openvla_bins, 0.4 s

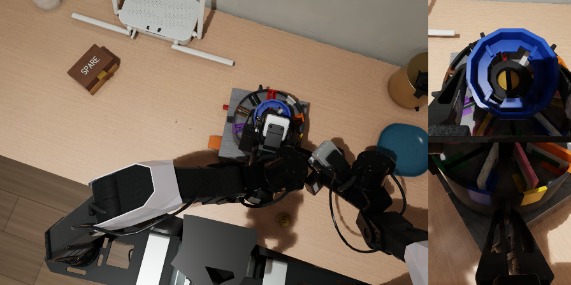R 190 25 848, -62 -48 62, 70 -70 16, 6. L 122 -49 808, 22 -76 61, 97 25 -5, 79. Camera 929, 0 -22 -98

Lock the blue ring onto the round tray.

128 128 128 128 128 128 0 128 127 129 129 127 128 103
